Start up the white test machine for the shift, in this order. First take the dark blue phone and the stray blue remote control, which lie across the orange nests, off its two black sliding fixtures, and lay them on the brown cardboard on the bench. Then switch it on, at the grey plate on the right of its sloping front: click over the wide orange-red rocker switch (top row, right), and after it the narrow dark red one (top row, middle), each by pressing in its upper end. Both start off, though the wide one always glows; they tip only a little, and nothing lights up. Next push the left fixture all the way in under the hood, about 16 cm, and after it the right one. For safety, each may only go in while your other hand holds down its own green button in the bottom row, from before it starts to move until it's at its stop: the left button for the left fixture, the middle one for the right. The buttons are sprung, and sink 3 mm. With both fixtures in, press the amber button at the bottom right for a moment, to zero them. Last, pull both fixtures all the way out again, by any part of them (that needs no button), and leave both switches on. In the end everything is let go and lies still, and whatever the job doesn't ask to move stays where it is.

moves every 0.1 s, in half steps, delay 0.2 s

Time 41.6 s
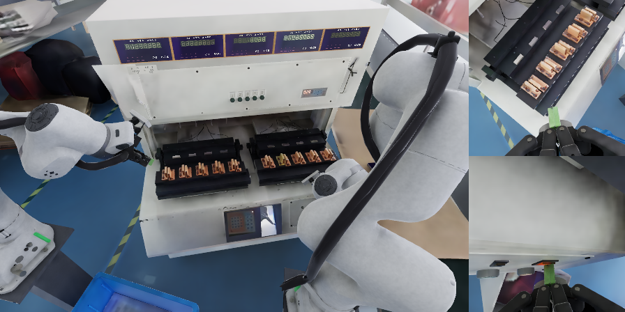C544 R608720397540584537574447541000e596556348 L431644389532583545582500442000e330539298

R496504508
R496504508
R496504508
R496504508
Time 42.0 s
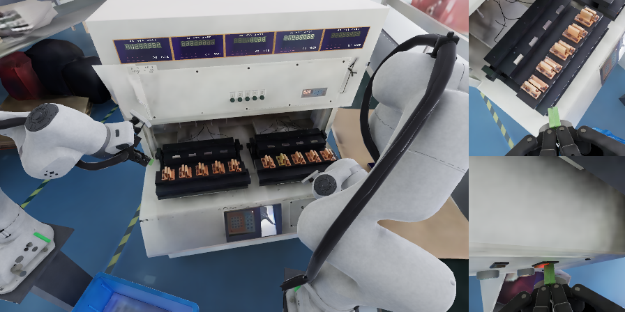C544 R608721397540584537574447541000e596557348 L431644389532583545582500442000e330539298

R496504508
R496504508
R496504508
R496504508
R496504508
R496504508
R496504508
R499494492
R501486474
R482482464501500502500
R463484465501502504500
R451494482502502506500
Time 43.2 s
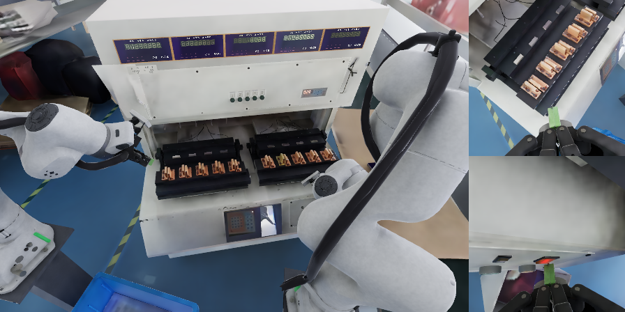C544 R607719394539584537574447541000e596555347 L431644389532583545582500442000e330539298

R457500488501502504500
R467500493501502504500
R470498494501502504500
R478500499
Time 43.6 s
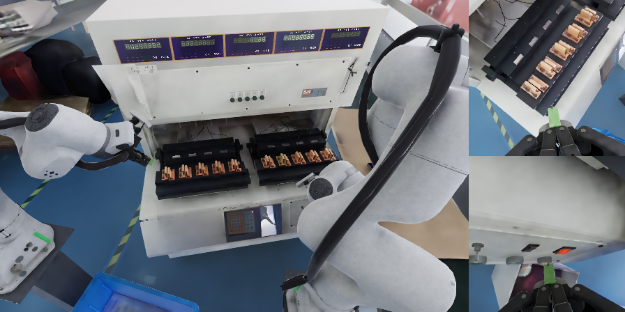C544 R598718391536585538577450540000e594553346 L431644389532583545582500442000e330539298

R484504504499502503500
R490506508
R493510511
R497508510
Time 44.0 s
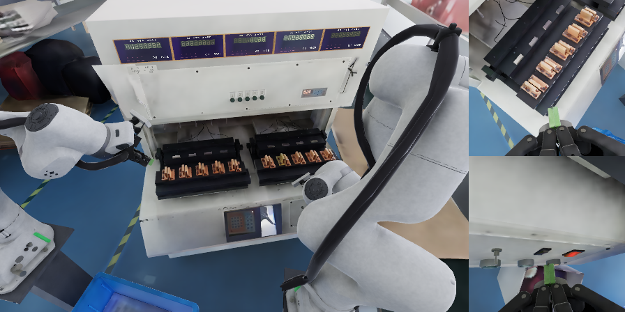C544 R594718392535586538578451539000e593553347 L431644389532583545582500442000e330539298

R496508508
R498506505
R500506504
R500506504
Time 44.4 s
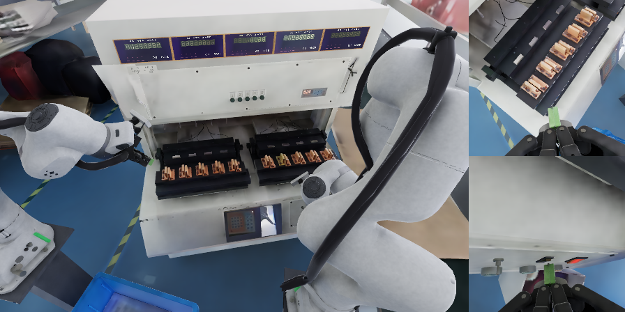C544 R593720394535586538578451539000e593555348 L431644389532583545582500442000e330539298

R500504504
R498504507
R497506510
R498506507
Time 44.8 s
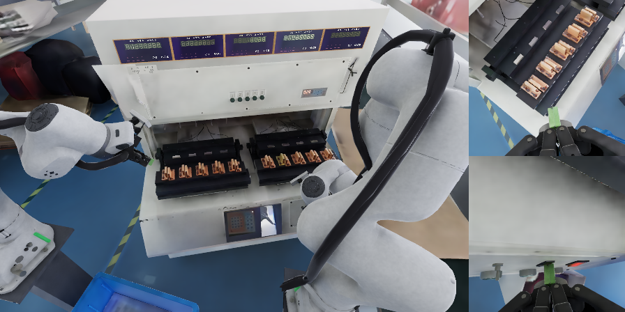C544 R593721395535586537578451539000e593556349 L431644389532583545582500442000e330539298

R498504507
R497504510
R497502510
R497502510
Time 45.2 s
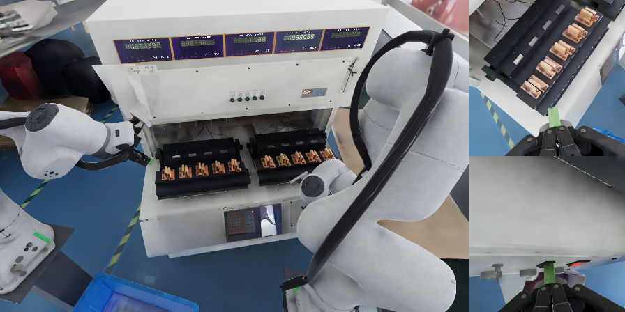C544 R593721395535586537578451539000e593556349 L431644389532583545582500442000e331538299

R497502510
R497502510
R497502510
R497502510
R497502510
R497502510
R497502510
R497502510
R498498501 L518512502503500497500
R501494491 L536524504505500496500
R502488476 L553536506507500495500
R505484462 L558536508507500495500
R501500461501502504500 L562540505507500495500
R494516468501504508500 L560542506507500495500
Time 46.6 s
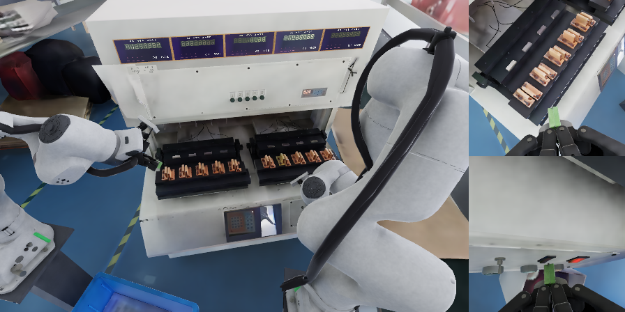C544 R593720392535586537578452539000e593555348 L438649389535581548582500442000e341538301

R490532474501504508500 L560540507507500495500
R493534475501504508500 L558540508507500495500
R488534479501504508500 L558542506508498497500
R486532480500504511500 L560542506508498497500
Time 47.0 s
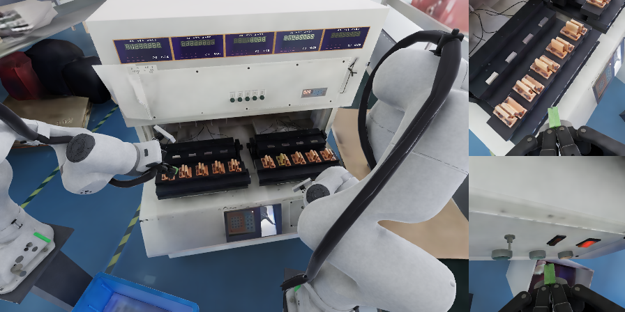C544 R592723385532588537581455537000e596556348 L450657390538577551581499442000e359543303

R483526483500502511500 L560542506508500497500
R480522482499502509500 L558540508507500495500
R479516484501504508500e528520496 L558542508507500495500
R477514489500504506500e528518494 L560542507509500495500
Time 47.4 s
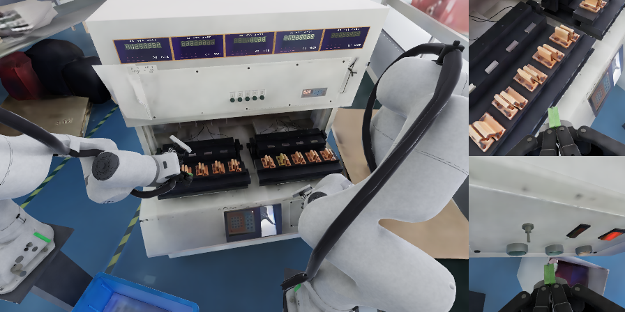C544 R588729381526590536585461535000e601562349 L463666391540573555581500442000e373552301

R481510488500502506500 L560542506507500495500
R483508489500502504500 L557540509507498495500
R481504494501502504500 L558540508507498495500
R481504494500502504500 L558542506508500497500
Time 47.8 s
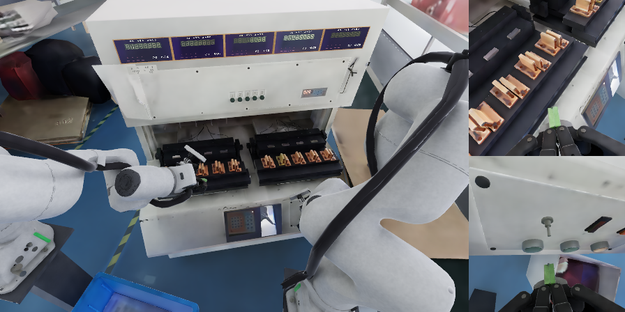C544 R584732379523591535588465533000e605565349 L475674392543569559581499442000e384565299

R486506497 L558544506508500497500
R490506502e514512497 L558538508507498495500
R492508507e516514498 L554536508507498495500
R496508506 L549536505506500498500
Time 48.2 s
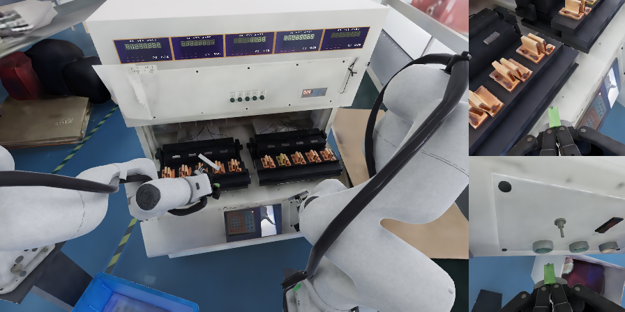C544 R581733379521591536589467532000e606566350 L487683393545565562581500442000e392579297

R500508506 L539528507506500498500
R497508510 L535522508
R497508510 L527518505504500499500
R497508510 L524514502504498499500
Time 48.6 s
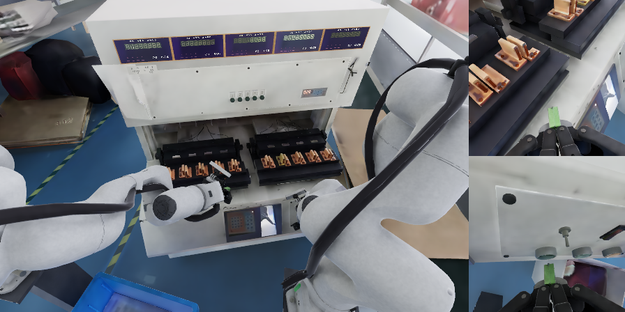C544 R580734381521591536589467532000e608568350 L496689394546561564581500442000e396592296

R500506504 L518512504
R499506503e511508496 L518512502504500499500
R499504503e513508495 L514508503
R500504506 L513508506
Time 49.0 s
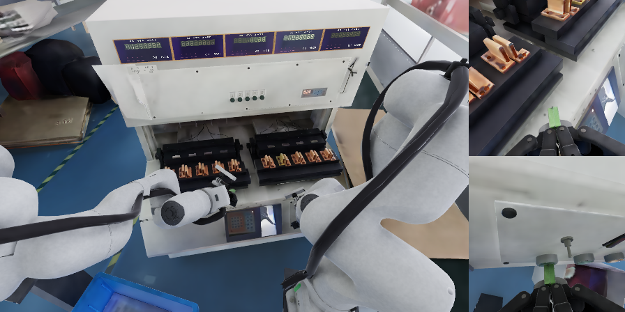C544 R579735383521591535589467532000e608570351 L501693394547560565581500442000e397599296

R501502508 L512508504
R499504509 L511508502502498499500
R498504511 L511508502
R497506514 L511508502
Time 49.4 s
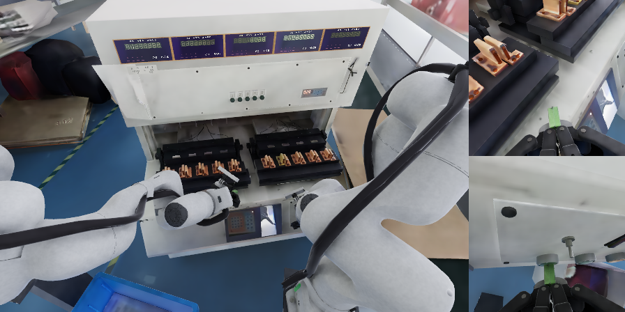C544 R579736383521591535589467532000e610571350 L503694394547559566581499442000e398602297

R498504511 L507504502
R498504511e506506500 L503500503
R498502511
R498502511
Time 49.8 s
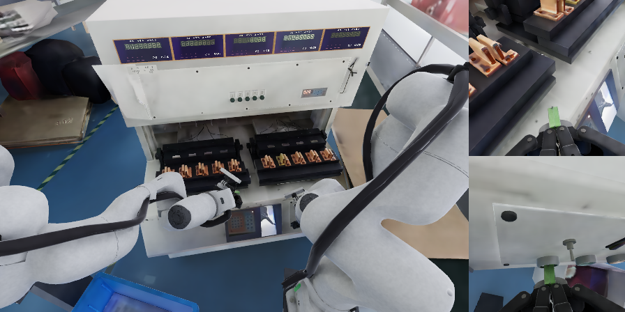C544 R579736383521592534589467532000e610571350 L505695394547558566582499442000e398605297

R498502511
R498502511
R498502511
R498502511
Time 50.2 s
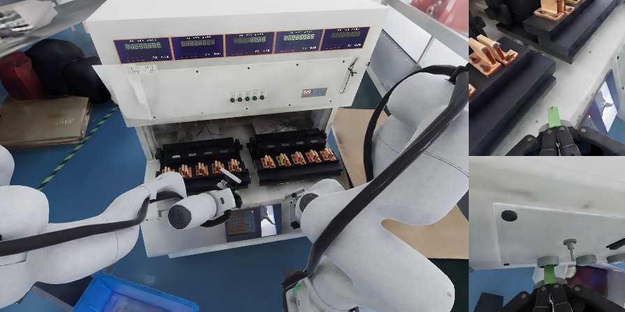C544 R579736383521592534589467532000e610571350 L505695395547558566582499442000e398605297

R498502511
R498502511
R498502511
R498502511
R498502511
R498502511 L499500513
R498502511 L498498529
R498502511 L497498533
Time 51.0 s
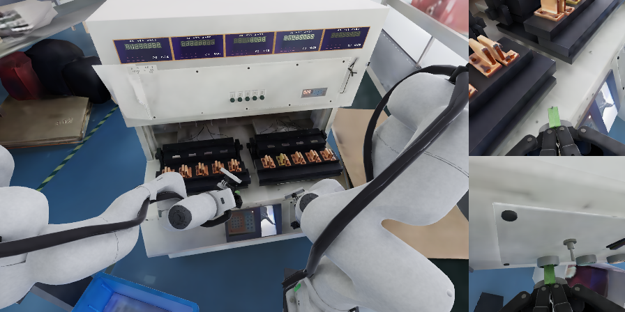C544 R579736383521592534589467532000e610571350 L505695395547558567582500442000e398605297

R498502511 L500500523
R498502511 L500500513
R498502511 L499500513
R498502511 L497502520
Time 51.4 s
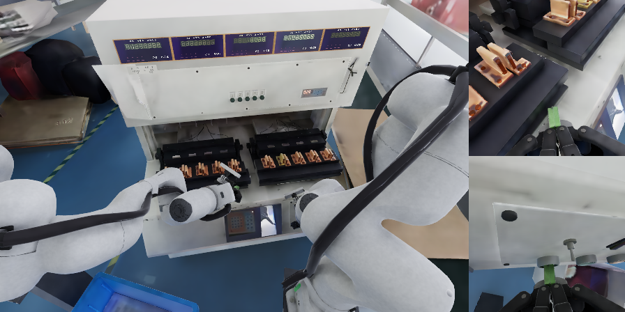C544 R579736383521592534589467532000e610571350 L504695401547558567582500443000e400605301

R498502511 L493504528
R498502511 L488504549
R498502511 L484506566
R498502511 L481506582
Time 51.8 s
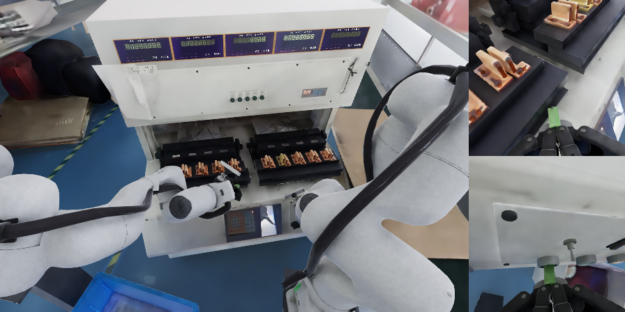C544 R579736383521592534589467532000e610571350 L505694403548558566581499442000e401603303

R498502511 L481506586
R498502511 L480506584
R498502511 L481506582
R498502511 L483506575
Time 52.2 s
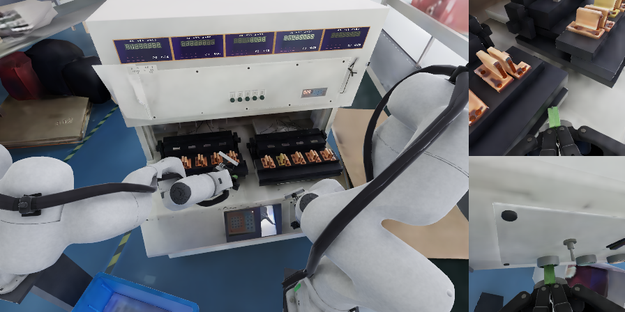C544 R579736383521592534589467532000e610571350 L502694416548557566581499442000e405602313

R498502511 L482506573
R498502511 L485506563
R498502511 L486506554
R498502511 L489506545
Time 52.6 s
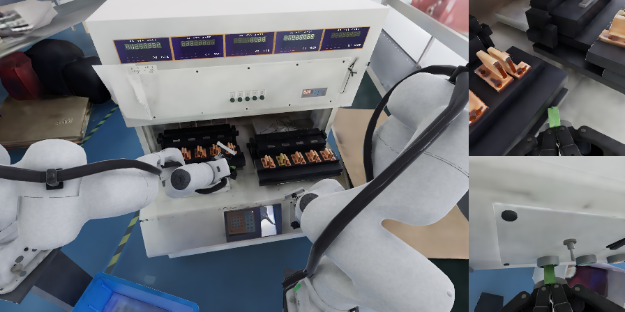C544 R579736383521592534589467532000e610571350 L500694429548557566581499442000e408600324

R498502511 L489506538
R498502511 L490506531
R498502511 L490504529
R498502511 L491504527
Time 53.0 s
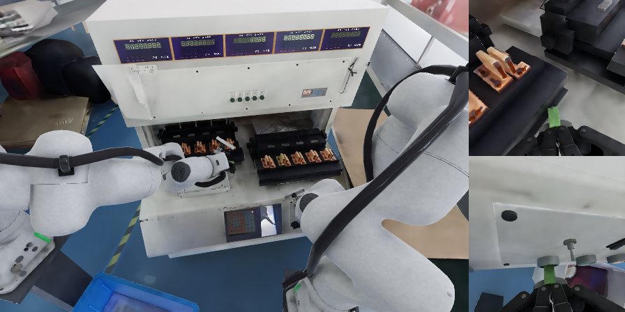C544 R579736383521592534589467532000e610571350 L499694437548557566581500442000e409600331

R498502511 L490504525
R498502511 L491504522
R498502511 L492504520
R498502511 L492504518
